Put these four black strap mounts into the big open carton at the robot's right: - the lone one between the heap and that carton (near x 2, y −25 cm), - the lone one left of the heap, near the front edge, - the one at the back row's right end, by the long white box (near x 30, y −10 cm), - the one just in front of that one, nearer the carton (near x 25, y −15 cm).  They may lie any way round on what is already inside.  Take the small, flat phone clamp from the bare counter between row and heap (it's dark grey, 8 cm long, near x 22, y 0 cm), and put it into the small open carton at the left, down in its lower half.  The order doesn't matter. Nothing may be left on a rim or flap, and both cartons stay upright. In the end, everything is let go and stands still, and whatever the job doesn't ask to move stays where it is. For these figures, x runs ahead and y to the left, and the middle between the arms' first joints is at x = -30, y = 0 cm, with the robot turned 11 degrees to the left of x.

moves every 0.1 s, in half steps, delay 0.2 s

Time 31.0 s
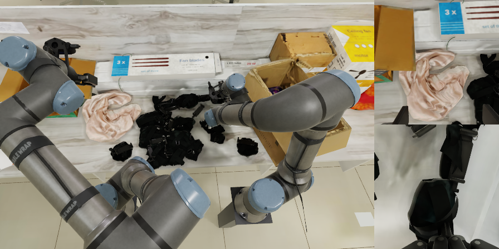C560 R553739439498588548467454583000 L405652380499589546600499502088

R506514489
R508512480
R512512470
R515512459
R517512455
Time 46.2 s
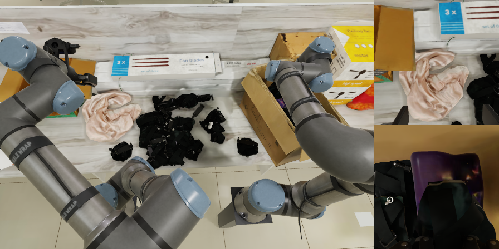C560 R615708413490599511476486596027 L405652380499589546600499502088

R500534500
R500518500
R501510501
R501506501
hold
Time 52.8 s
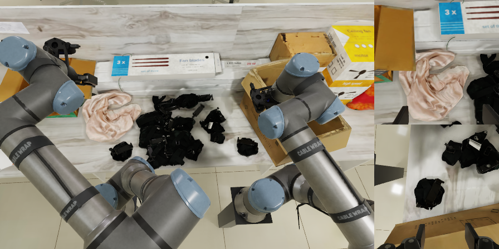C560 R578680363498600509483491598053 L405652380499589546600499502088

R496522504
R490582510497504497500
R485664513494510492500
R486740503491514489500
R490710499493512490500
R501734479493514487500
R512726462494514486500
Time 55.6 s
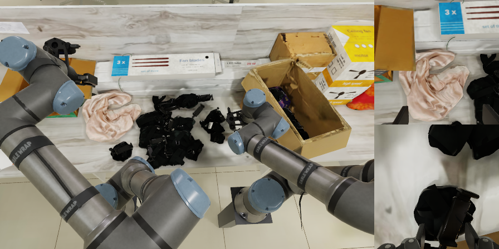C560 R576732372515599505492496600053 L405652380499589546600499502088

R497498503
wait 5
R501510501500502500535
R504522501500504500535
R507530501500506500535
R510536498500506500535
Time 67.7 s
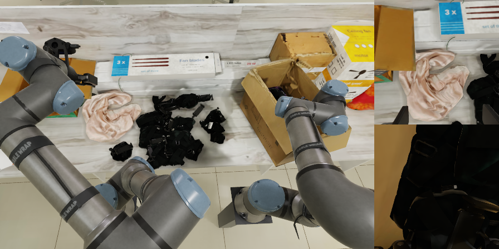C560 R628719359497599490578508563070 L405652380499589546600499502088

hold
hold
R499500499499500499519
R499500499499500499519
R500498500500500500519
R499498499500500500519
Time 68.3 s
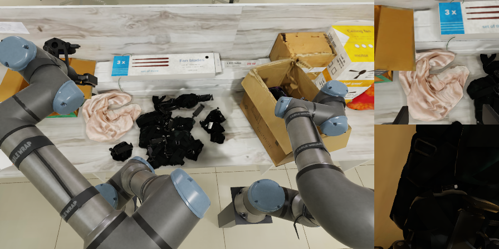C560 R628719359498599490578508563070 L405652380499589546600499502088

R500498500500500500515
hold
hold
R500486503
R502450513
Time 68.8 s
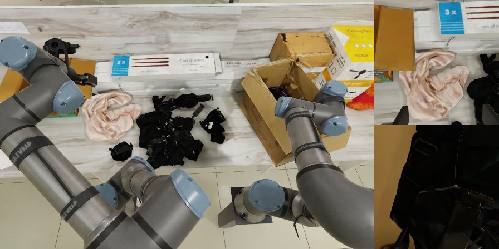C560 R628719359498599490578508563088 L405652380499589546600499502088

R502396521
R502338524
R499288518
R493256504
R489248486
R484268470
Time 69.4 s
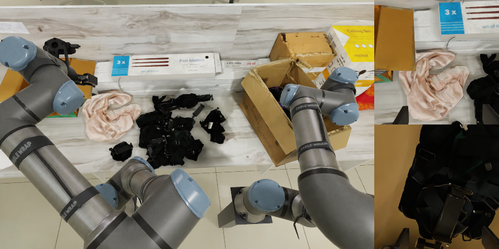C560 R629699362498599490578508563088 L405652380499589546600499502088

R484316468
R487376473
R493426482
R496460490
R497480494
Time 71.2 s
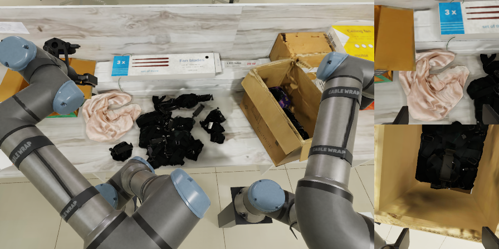C560 R641668343495599491590508542088 L405652380499589546600499502088

R539502437500524500500
R519502466500512500500
R508502483500506500500
R504502493
R501502496
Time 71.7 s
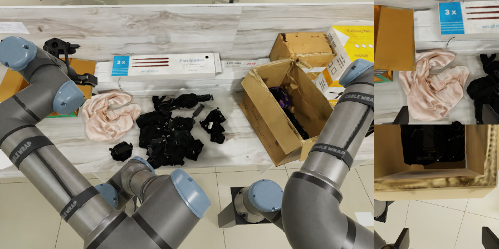C560 R649668331494599492596508526088 L405652380499589546600499502088

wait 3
L501520499497504500500
L503572494489512503500
L510648484476526507500
L524730467463542512500
L522702469468538510500
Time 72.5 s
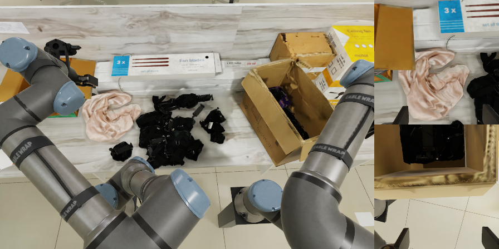C560 R650668331494599492596508525088 L405657380500590544600500500088

L539750446459548513500
L556782417453558513500
L549732427462548510500
L563752402458556512500
L547680423469542509500
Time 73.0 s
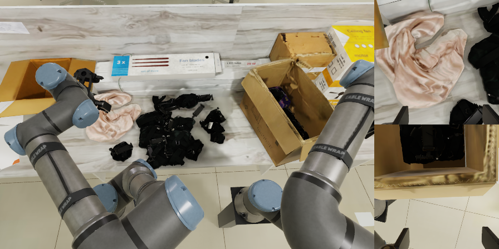C560 R650668331494599492596508525088 L411694372502597524597504475088

L554690402466546509500
L556680395466546509500
L549654402470540507500
L536610426479530504500
L522568452487518504500
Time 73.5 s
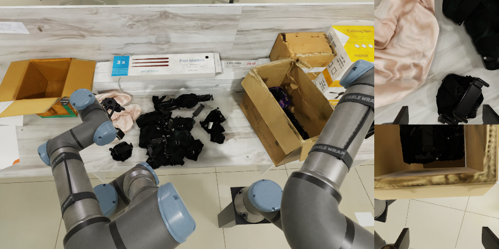C560 R650668331494599492596508525088 L419723358501600506588502452088

L511536474493510501500
L507518487
L503508494
L503504497
hold
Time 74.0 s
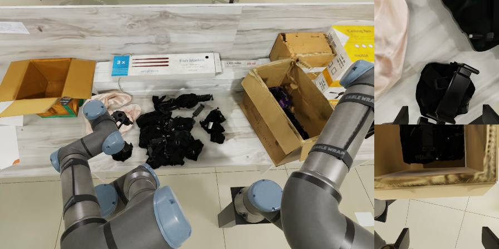C560 R650668331494599492596508525088 L421731353500600500584500445088

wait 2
L500514497
L500524497
L500532497500502500500
L500536497
L500536497
L499534499
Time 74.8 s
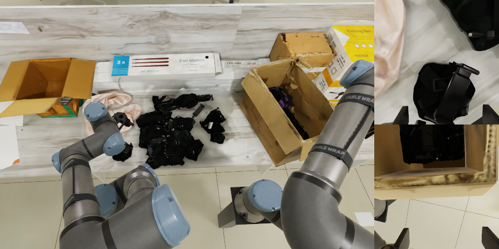C560 R650668331494599492596508525088 L422734352500600500583500445088

L499532499
L499528499
L500526500
L500524500
L499522501
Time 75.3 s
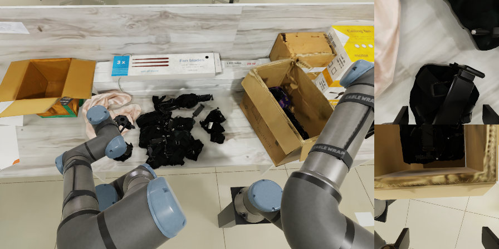C560 R650668331494599492596508525088 L422739352500600500583500444088

L499520501
L500518500
L500516500
L500514500
L500512500
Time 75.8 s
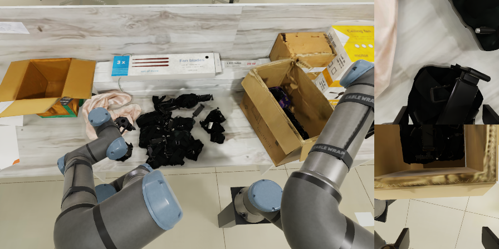C560 R650668331494599492596508525088 L421742352500600500583500444088

L500512500
L500510500
L500510500
L500508500
L500508500
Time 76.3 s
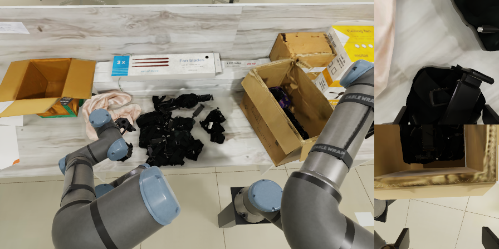C560 R650668331494599492596508525088 L421744352500600500583500444088

L500508500
L500508500
L500508500
L500508500
L500508500
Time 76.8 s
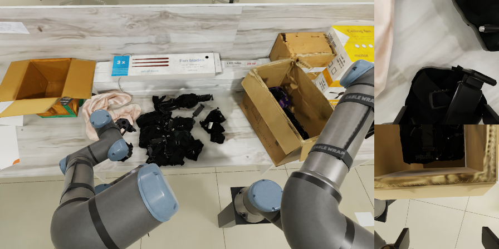C560 R650668331494599492596508525088 L421745352500600500583500444088

L499508501
L499508501
L499506501
hold
hold
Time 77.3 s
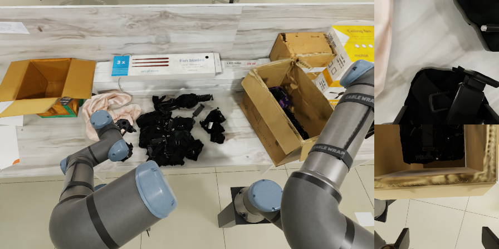C560 R650668331494599492596508525088 L421746352500600500583500444088

hold
hold
hold
L500498500500500500460
L500498500500500500460
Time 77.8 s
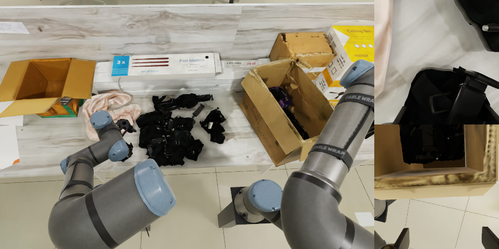C560 R650668331494599492596508525088 L421747352500600500583500444088

L500498500500500500460
hold
L500498500500500500460
L500498500500500500460
L500498500500500500460
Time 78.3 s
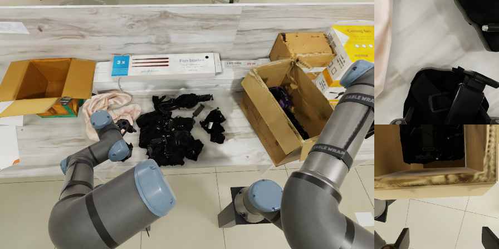C560 R650668331494599492596508525088 L421746352500600500583500444070

L500498500500500500460
L499486504
L499454516
L500412523
L507370527
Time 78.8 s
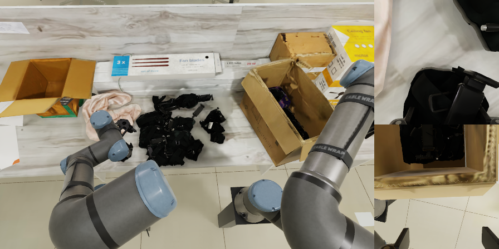C560 R650668331494599492596508525088 L421745352500600500583500444070

L513350521
L514364514
L513400507
L509438503
L507466501
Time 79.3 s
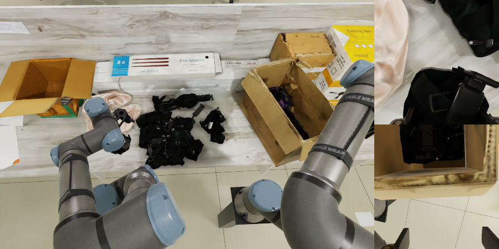C560 R650668331494599492596508525088 L422727355500600500583500444070

L504484501
L501492501
hold
hold
hold
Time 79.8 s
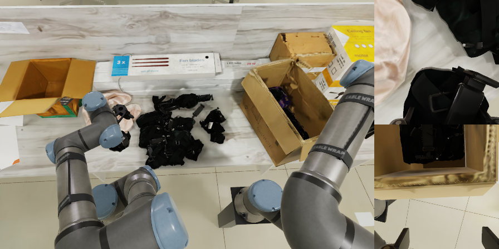C560 R650668331494599492596508525088 L423723355500600499583500444070

hold
L500496506
L504486518503502500490
L507468538504506501490
L516446563504508501490
L526422593507512501490
L544400621510514501490
L564382649511518500490
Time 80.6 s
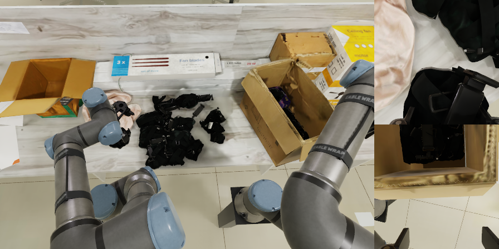C560 R650668331494599492596508525088 L424718361500600501582501442070

L591368673513520501490
L622358693514524500490
L603390652511518500490
L633388658513520498490
L669384665513522496490
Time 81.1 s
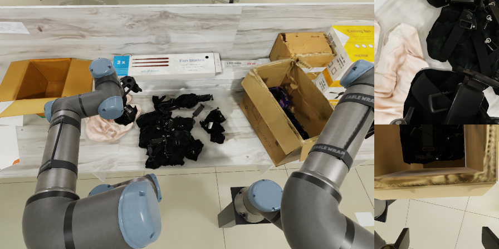C560 R650668331494599492596508525088 L434701382499600507576505435070

L643410631510518496490
L685400642511520494490
L732398643513524493490
L695420613511518494490
L743416612511522491490
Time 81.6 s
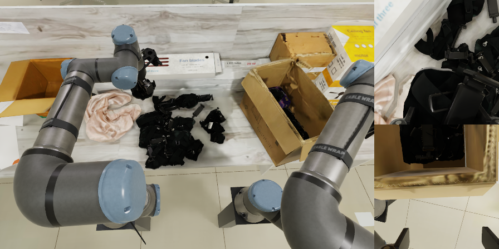C560 R650668331494599492596508525088 L458683407502599514568508428070

L686442576510516493490
L738434574510520490490
L792432562511524489490
L747446546507520490490
L796446527508522489490
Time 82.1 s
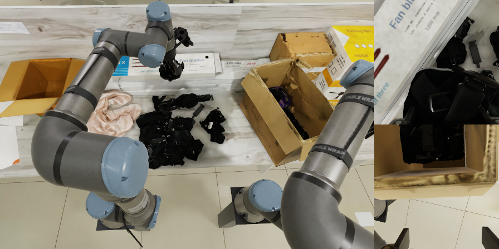C560 R650668331494599492596508525088 L492672422508598519561510421070

L721464512506516491490
L770462493506520489490
L705474488504514490490
L758472465504518487490
L796474435504520487490
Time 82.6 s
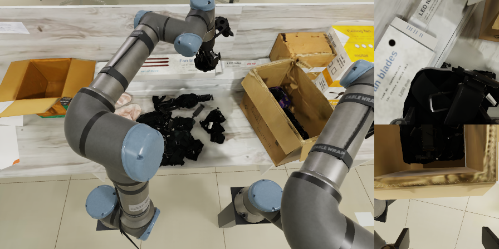C560 R650668331494599492596508525088 L531664426516596522553510416070

L745482441503518489490
L772484414503520489490
L697492430501514490490
L720494404501516490490
L734496382501518487490
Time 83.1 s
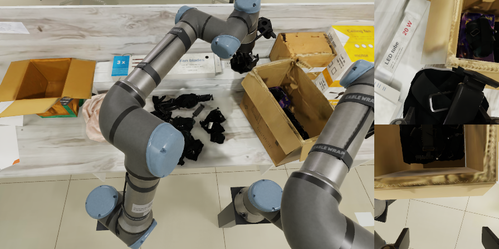C560 R650668331494599492596508525088 L570661417524595522545509411070

L688498399501514490490
L694502382500516489490
L684504375498514490490
L674506371498514490490
L653506381497512492490
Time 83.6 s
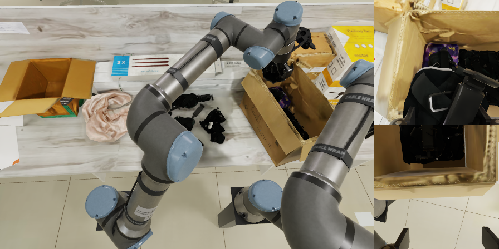C560 R650668331494599492596508525088 L600660402531593520539507408070

L615508405499510493490
L574506436499506496490
L543506461
L522504480
L511504489
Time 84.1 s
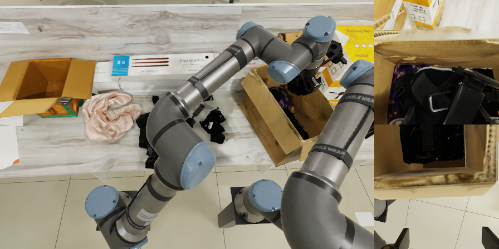C560 R650668331494599492596508525088 L618661387535592518534505406070

L506504494
L503504497
L501504499
L501504499
L501504499
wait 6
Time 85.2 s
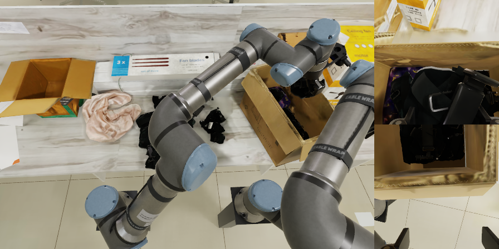C560 R650668331494599492596508525088 L619661386535592518534505406070

L509564506497500509490
L520704514490500527490
L520700514492500526490
L517810511486498540490
L510748507489500531490
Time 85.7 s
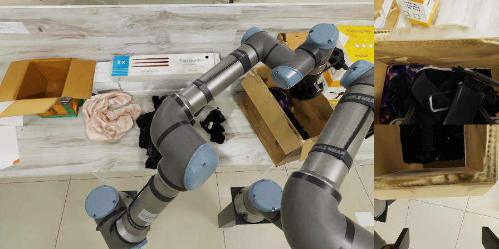C560 R650668331494599492596508525088 L621674387530594515533505406070

L503750500490500533490
L499676499493500524490
L499616499496500516490
L497566500497500509490
L497532500
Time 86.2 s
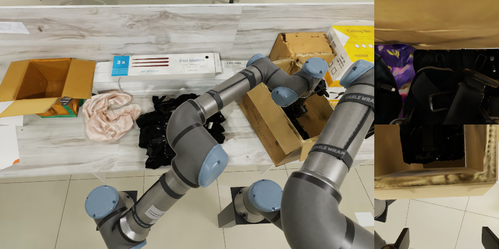C560 R650668331494599492596508525088 L622709387515598511533505406070

L499514501
L499506501
hold
hold
hold
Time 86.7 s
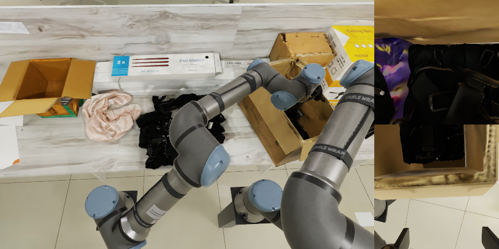C560 R650668331494599492596508525088 L622713387513599510533505406070

L499498501500500500519
L499498501500500500519
L499498501500500500519
L500498500500500500519
L500498500500500500519
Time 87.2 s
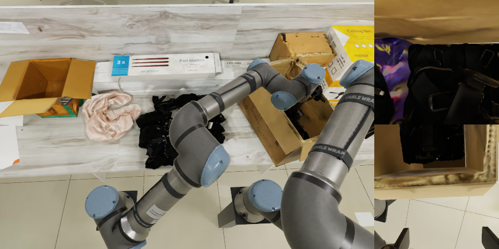C560 R650668331494599492596508525088 L622713387513599510533505406070

L500498500500500500505
hold
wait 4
L500440503503500491500
L497312500508500474500
L486186494515500456500
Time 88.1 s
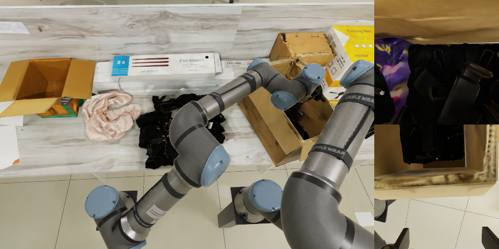C560 R650668331494599492596508525088 L622712387513599510533505406088

L486214494514500460500
L486282492511500469500
L481312487510500473500
L486378492507500482500
L490416493506500489500
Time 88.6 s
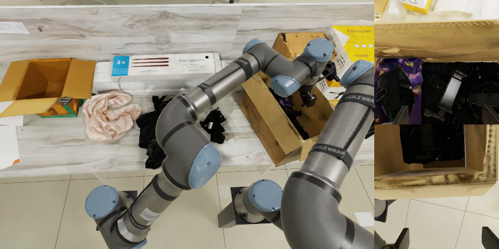C560 R650668331494599492596508525088 L621676387530594516533505406088

L493452496503500494500
L497476497
L499488499
L499492499
L499496499
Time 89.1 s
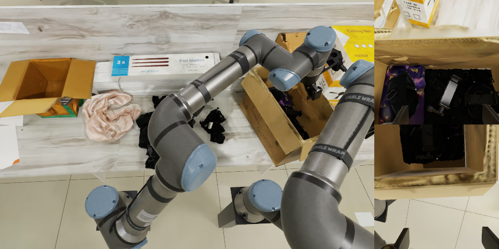C560 R650668331494599492596508525088 L620666386535592517534505406088

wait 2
L479500513499496501500
L427504546496486504500
L348512589490472510500
L258522627486456517500
L285520608487460516500
